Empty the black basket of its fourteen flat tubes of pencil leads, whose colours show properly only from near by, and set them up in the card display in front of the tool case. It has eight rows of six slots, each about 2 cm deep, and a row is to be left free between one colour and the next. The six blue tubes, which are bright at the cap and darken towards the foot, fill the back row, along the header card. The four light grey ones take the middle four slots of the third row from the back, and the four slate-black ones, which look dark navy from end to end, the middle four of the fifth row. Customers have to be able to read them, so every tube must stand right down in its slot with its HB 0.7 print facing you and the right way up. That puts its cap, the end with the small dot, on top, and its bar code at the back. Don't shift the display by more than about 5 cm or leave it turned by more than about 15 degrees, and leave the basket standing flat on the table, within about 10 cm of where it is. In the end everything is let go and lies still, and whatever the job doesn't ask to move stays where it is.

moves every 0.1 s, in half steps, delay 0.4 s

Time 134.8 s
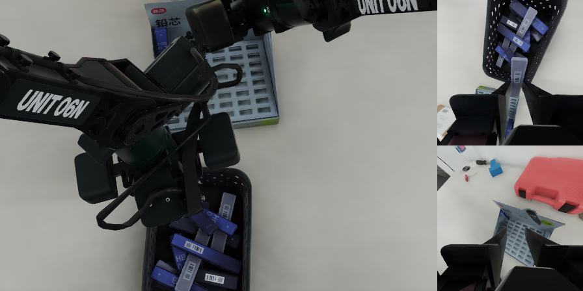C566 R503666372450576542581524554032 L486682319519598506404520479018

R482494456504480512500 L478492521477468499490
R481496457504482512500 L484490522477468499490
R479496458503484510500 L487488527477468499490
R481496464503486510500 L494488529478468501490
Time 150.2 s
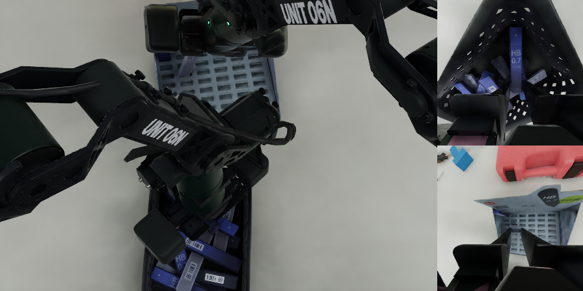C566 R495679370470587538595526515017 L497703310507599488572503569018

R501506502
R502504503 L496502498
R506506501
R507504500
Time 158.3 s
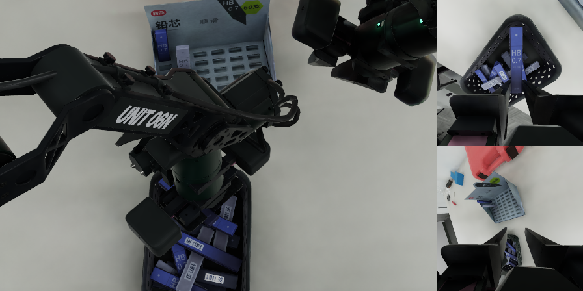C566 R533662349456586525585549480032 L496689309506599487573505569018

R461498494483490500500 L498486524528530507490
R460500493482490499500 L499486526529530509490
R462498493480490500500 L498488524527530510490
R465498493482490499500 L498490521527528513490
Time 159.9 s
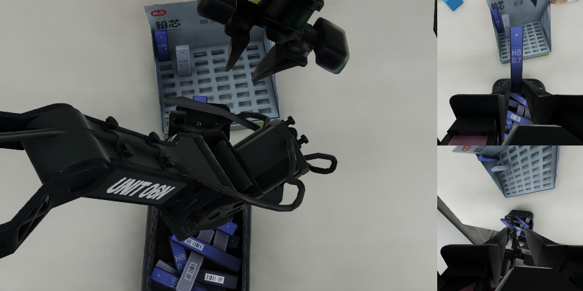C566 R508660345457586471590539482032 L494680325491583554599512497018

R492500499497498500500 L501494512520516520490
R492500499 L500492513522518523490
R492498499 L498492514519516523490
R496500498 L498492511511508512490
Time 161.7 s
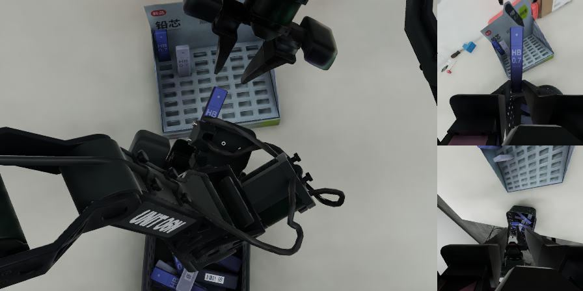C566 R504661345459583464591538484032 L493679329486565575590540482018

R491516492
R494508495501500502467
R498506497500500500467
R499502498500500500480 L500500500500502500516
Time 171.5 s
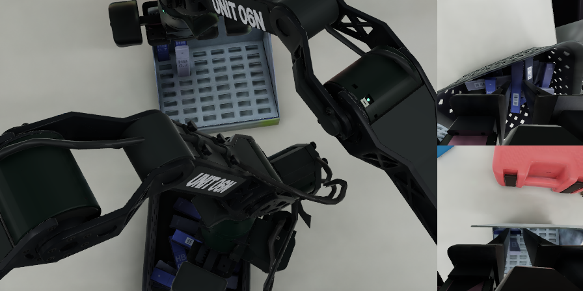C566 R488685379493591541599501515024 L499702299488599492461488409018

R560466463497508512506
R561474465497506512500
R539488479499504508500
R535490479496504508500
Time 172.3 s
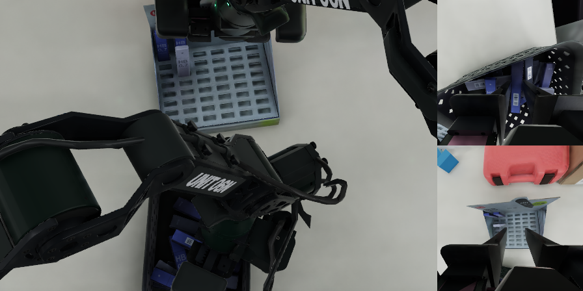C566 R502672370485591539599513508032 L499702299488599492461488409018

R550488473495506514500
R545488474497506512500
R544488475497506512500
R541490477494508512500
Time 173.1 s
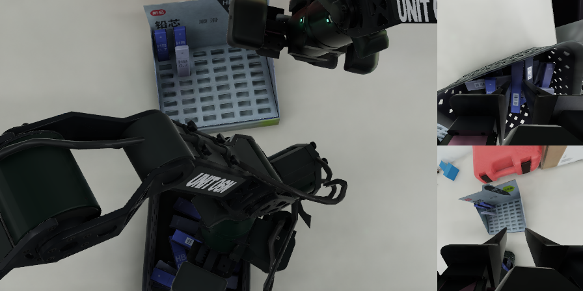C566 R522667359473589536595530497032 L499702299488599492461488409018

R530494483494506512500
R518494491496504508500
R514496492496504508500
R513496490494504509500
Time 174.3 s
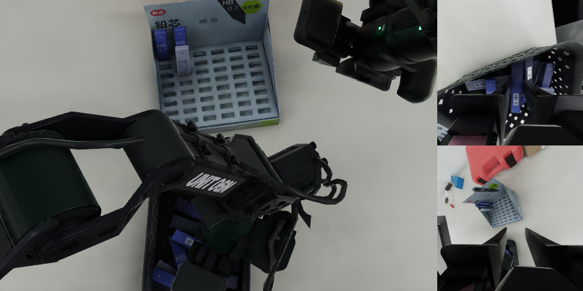C566 R536663351459586531586547482032 L499702299488599492461488409018

R505496496
hold
hold
hold
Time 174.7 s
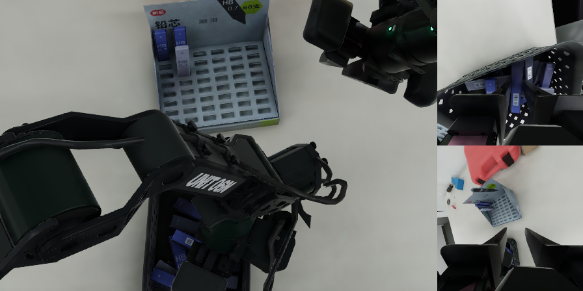C566 R537663350458586530585549480032 L499702299488599492461488409018

hold
R494498495500488497500 L498478501
R488498491500480497500 L497456500
R486498488500476497500 L502436503502504496490
R487498490500478497500 L502430506500510493490
R493498490500484497500 L503442508500510493490
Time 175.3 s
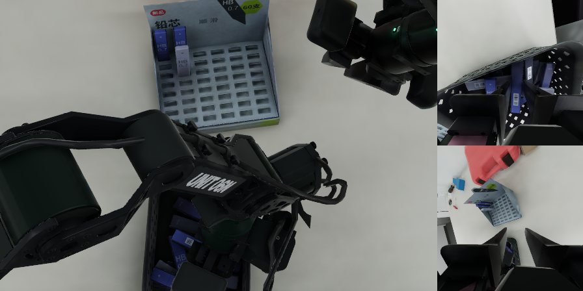C566 R538662350457585530584550480032 L499702299488599492462488409018

R490498490500480497500 L506460511500518487490
R486496488500474497500 L508468514501528482490
R484496485502470499500 L510474517502534476490
R482496483502470499500 L511478514504534475490
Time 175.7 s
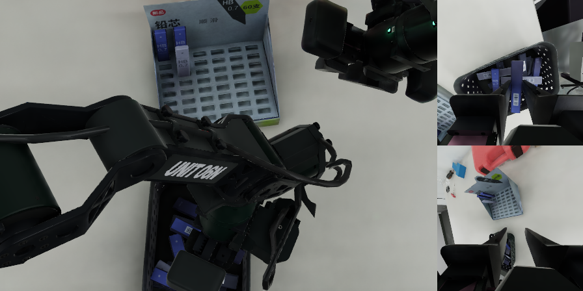C566 R535662348455586524587548493032 L499690300491599492458489410018

R482496483502470499500 L508484511505534476490
R484496485502468499500 L508486511505534476490
R485496484501466502500 L508488511507534475490
R484496485502466503500 L506490511509534476490
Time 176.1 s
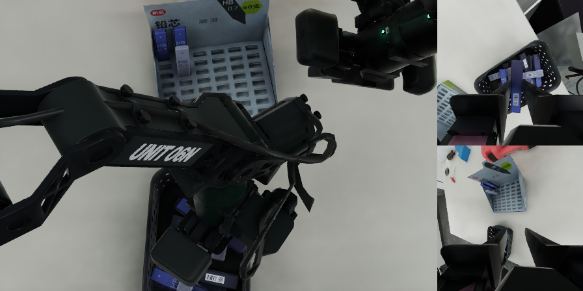C566 R533661345453586517588547506032 L500684302500600493443495418018

R484496485502466503500 L507490510511534477490
R485496484502466503500 L508488511512534476490
R485496484502466503500 L509488508513534478490
R485496486504466505500 L507490510513532478490
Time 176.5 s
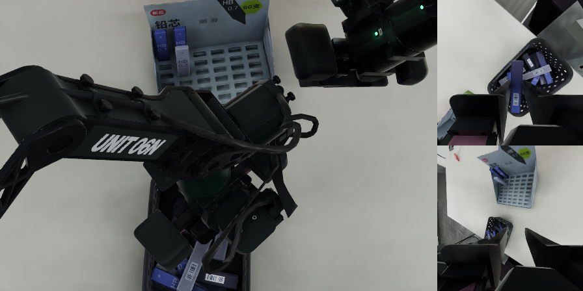C566 R529660342449586506583547528032 L502682305517598495425510435018

R485496486504466505500 L507490510516532478490
R486496485503464508500 L507490510516532478490
R488496487504464509500 L507490510518532477490
R486496485504466509500 L506490508519530478490
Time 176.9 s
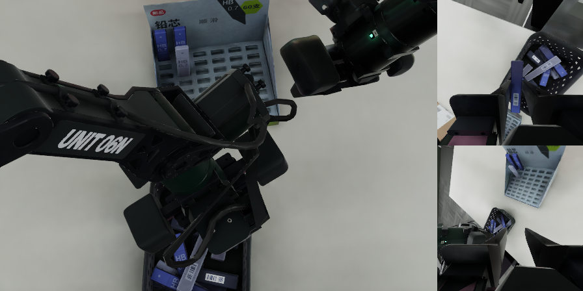C566 R526659339447585495573549548032 L503680307532595497415527456018

R487496490504466509500 L506490508521530477490
R488496487504466509500 L506492508522530479490
R489496488503466510500 L507492510523528478490
R489498488504468512500 L507490510523526478490
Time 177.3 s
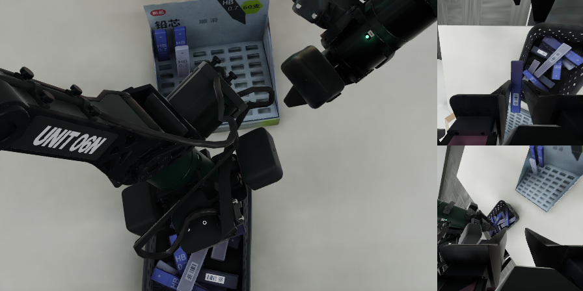C566 R523658336445582484556551565032 L504678309546589498413544478018

R488498491505468514500 L508490507525526477490
R490496490504468512500 L508492507526526478490
R490496490502468513500 L505492506527526480490
R490496490504470515500 L505492506527524480490
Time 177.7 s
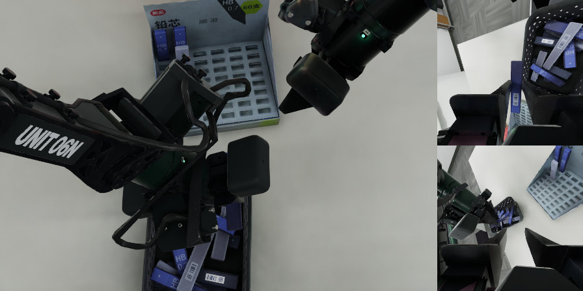C566 R521658334444579475539552576032 L505677311557582500418557500018

R493498490504472515500 L503492508527524480490
R491498492505472516500 L505494506529522479490
R491498492505472516500 L505494506532522479490
R492498493504474515500 L504494505532520479490
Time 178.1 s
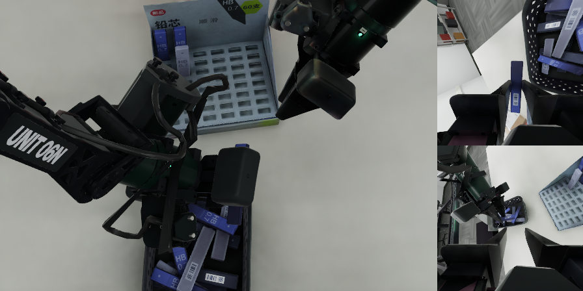C566 R519657332444575464516552584032 L506675312569572502430567524018

R495498494504474515500 L504492505533518481490
R495496494502476516500 L504492505533518481490
R494498495504478515500 L504494505533518481490
R494498495502482513500 L505494506533516481490
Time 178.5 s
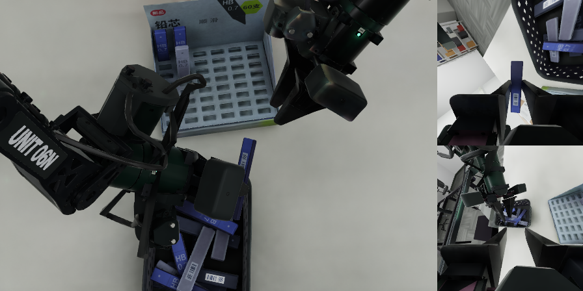C566 R517656330444569454491550586032 L507674314581559504447568551018

R494498495502490509500 L505494506531514482490
R492498493 L505490506531512482490
R496500495 L504494505520506490490
R499500498 L503496500508502497490
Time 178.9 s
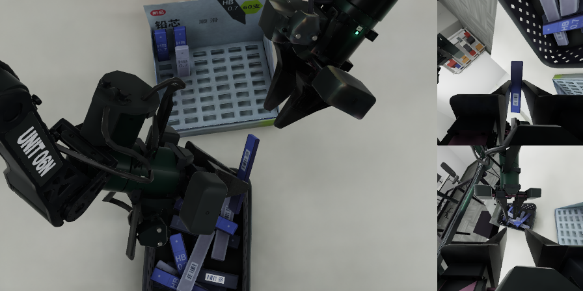C566 R516656329445564447472546584032 L508673315588546506464560571018

hold
hold
hold
R492508493498498501500
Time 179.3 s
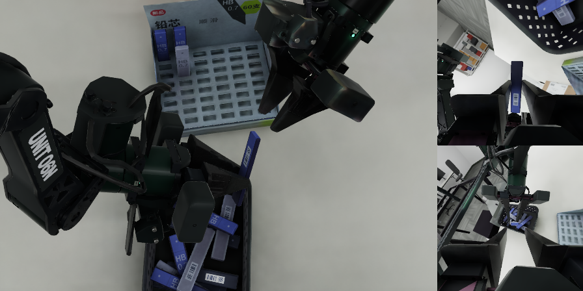C566 R515656327445563445468545583032 L508672316593537507474550582018

R488516487496496501500
R485520484
R485520484498498501500
R488518487
R489512488
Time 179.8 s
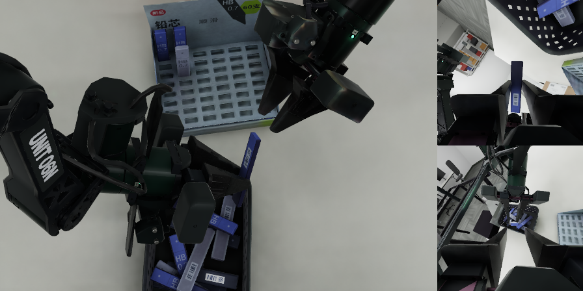C566 R514656327445562445468545583032 L509672316593537507474550582018

R492508493498500501467
R498504497498500501467
R500502500500500500480 L500498503502500499516
R500502500500500500483 L501498502500500500516
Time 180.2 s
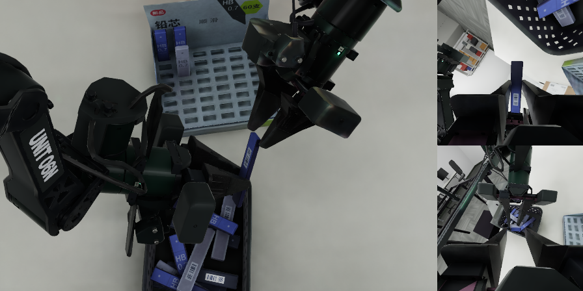C566 R511660324445561443466546582032 L509672316593537507474551582018

R500500500500500500483 L498500501500500500514
R499500498500498500483 L496498501
L484494499
L473490497
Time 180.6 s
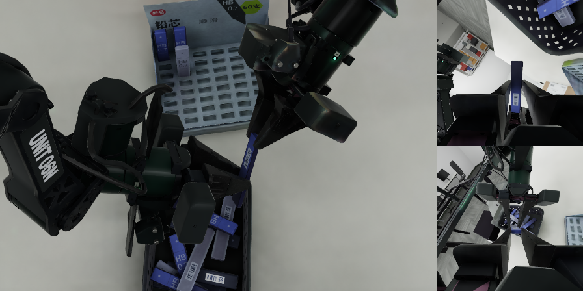C566 R511661323445561443466547582017 L509672316593537507474551582018

R497504520501512492490 L475494496496500505500
R493508538502522483490 L480496497494500509500
R489510553502530476490 L482502493491498514500
R488510561502532476490 L481506492490498517500
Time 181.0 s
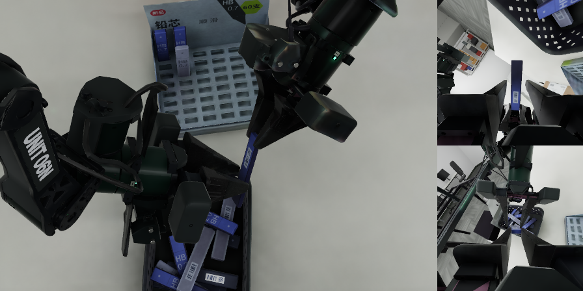C566 R511661323445561442466547582017 L507671316593537507474551582032

R488510561503534478490 L483512488488498521500
R487510560503534478490 L485512486488496521500
R489512558503536480490 L488518484487494522500
R489510558503536480490 L488518484485494524500
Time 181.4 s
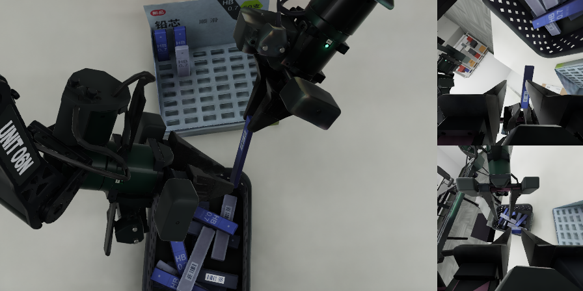C566 R509662331445568452484548586017 L502670315590543506470553579032

R489510556504536482490 L492518486486494525500
R488510554504536482490 L492518486486494525500
R490510550504538485490 L494520485486494528500
R491508552505540486490 L494520485486492528500
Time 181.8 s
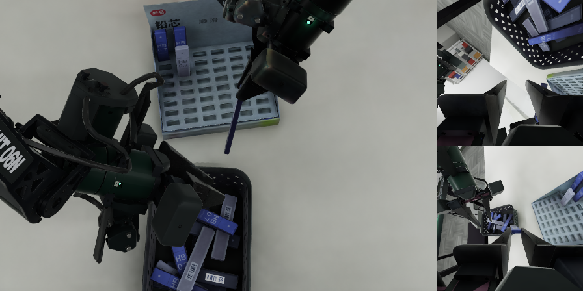C566 R507665343446577466513547587017 L500673312582557503460554574032

R490508547504540489490 L495520486487490530500
R490506547504540489490 L493520488487490530500
R492506543504540489490 L495518486487490530500
R492506543506538491490 L493518488488490531500
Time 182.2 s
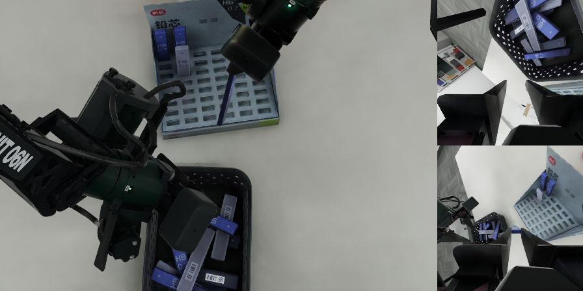C566 R506667353449584482540542582017 L498677308570571500447552567032

R493506540507540492490 L494516489488490531500
R491506539506540495490 L494516489490490530500
R495506536506540495490 L493516490490488530500
R493506535508540497490 L496516491491488529500
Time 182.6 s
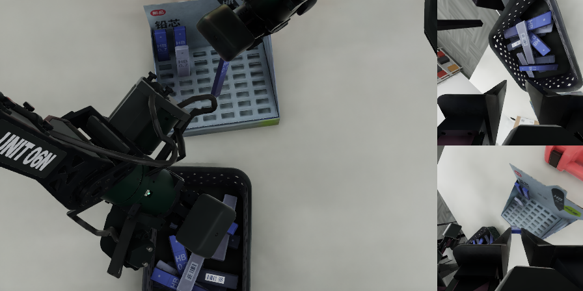C566 R504669362453588499564535568017 L497681306554584497433545558032

R494504532509540498490 L497514492491488529500
R493504530507540500490 L495512494493488528500
R493506528507540502490 L496510495495490526500
R495508526510540503490 L496510495495490526500
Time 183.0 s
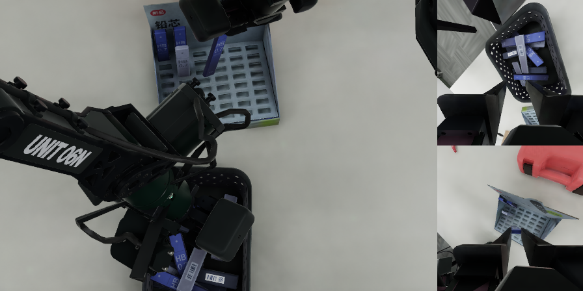C566 R503670370459590515582529550017 L495684303536593494420534550032

R494516522507534502490 L498508494495490526500
R493516518506524501490 L498508497497490522500
R496514511503512500490 L497506500498494514500
R495510506 L497504500498496511500
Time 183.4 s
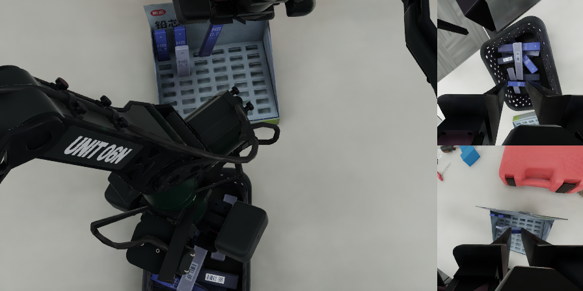C566 R502671376466589531593526527017 L495686302518598492411520542032

R494508505 L499504498498496511500
R495510504 L499504498498496511500
R497506502 L500502500499496508500
R497508502 L500502500499498506500
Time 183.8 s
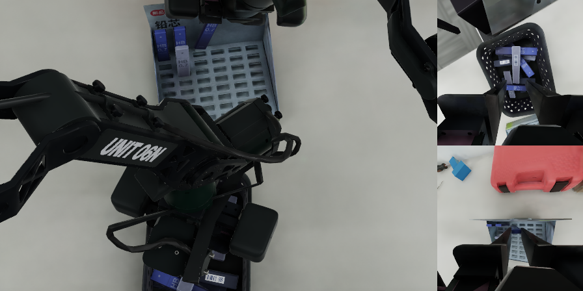C566 R501674379470587539595526514017 L494688302505599490407509537032

R495510504 L500504500499498506500
R496510501 L497506500500498507500
R498506501
hold
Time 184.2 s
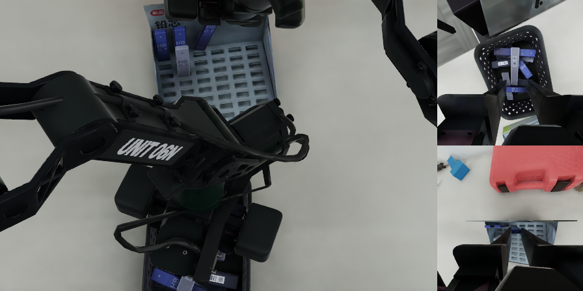C566 R501676380470587539595526514017 L494688301499599489406503535032

hold
hold
hold
R499504496 L500500497
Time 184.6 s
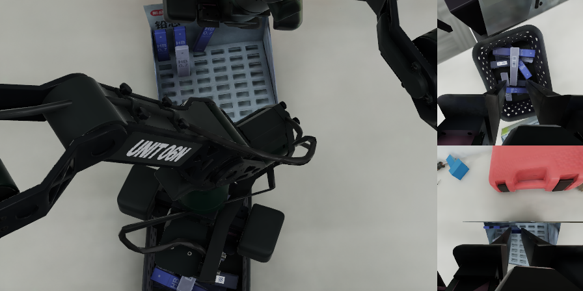C566 R500678380470587539595526514017 L494689301496599490406500534032

R500508493503500500490 L498504491
R499510496 L495508484501502504500
R499508498 L495510479502502506500
R498504501 L493514478503502508500
R500506500 L491516477503502508500
R500506500 L492518479502502509500
R500506500 L493520480503502510500
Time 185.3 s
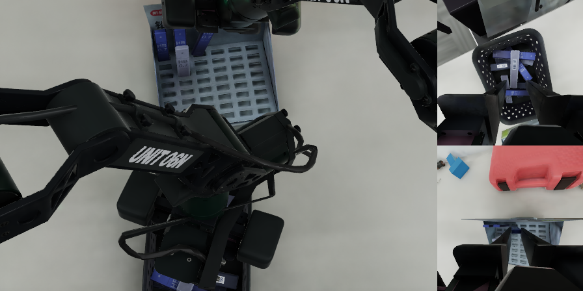C566 R500679379470587540595526515017 L494690299494599490406498534032

R501504502 L496522488502502506500
R501506502 L497524492
R500504503 L496522498
R502502503 L497520500
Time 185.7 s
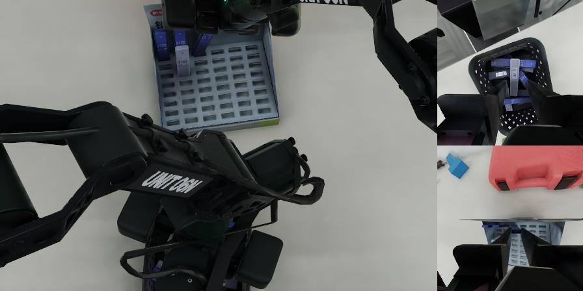C566 R500680379470587540595527515017 L492693295489599492407493536032

R505500504 L497518500
R506502501 L498516497
R506502501 L499514498
R506502498 L499512498
